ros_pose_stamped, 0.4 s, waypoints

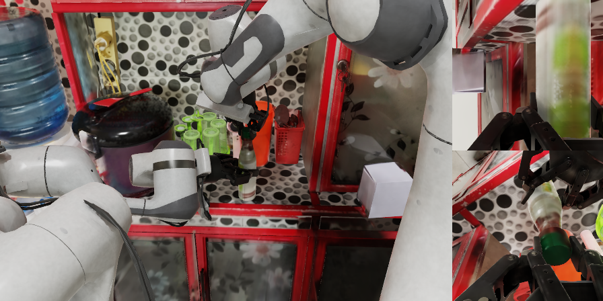R 539 2 219, 26 -13 -96, 53 85 2, 34. L 547 -9 99, 47 -83 -30, 87 50 0, 52. Camera -317 -4 709, 84 6 -54, 6 -100 -2
right_pose: {position: {x: 0.5395, y: 0.0021, z: 0.2191}, orientation: {x: 0.274, y: 0.950, z: -0.029, w: 0.144}}
right_gripper: {position: 0.0345}
left_pose: {position: {x: 0.5469, y: -0.0090, z: 0.0988}, orientation: {x: 0.403, y: 0.697, z: -0.298, w: 0.512}}
left_gripper: {position: 0.0522}

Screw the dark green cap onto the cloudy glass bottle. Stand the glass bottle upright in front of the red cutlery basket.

right_pose: {position: {x: 0.5385, y: 0.0025, z: 0.2300}, orientation: {x: 0.297, y: 0.941, z: -0.047, w: 0.153}}
right_gripper: {position: 0.0580}
left_pose: {position: {x: 0.5481, y: -0.0110, z: 0.0978}, orientation: {x: 0.401, y: 0.697, z: -0.300, w: 0.513}}
left_gripper: {position: 0.0121}
